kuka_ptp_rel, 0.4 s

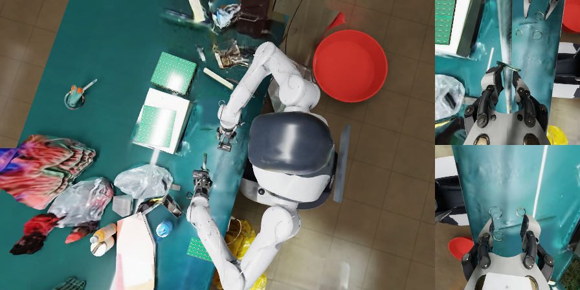R joints -47 -40 16 -117 -45 -18 61, 248 -74 93, -1 39 -92, 99 -9 -5, 60. L joints 25 -26 4 -104 47 -33 -4, 327 135 162, 6 -74 -67, -100 -8 0, 17. Camera 263 71 1505, 2 -7 -100, -99 -17 0

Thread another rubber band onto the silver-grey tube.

R: PTP_REL {A1 -1.96, A2 -4.64, A3 -4.86, A4 1.79, A5 -6.70, A6 5.16, A7 6.47}
R: GRIP(58.5)
L: GRIP(0.0)
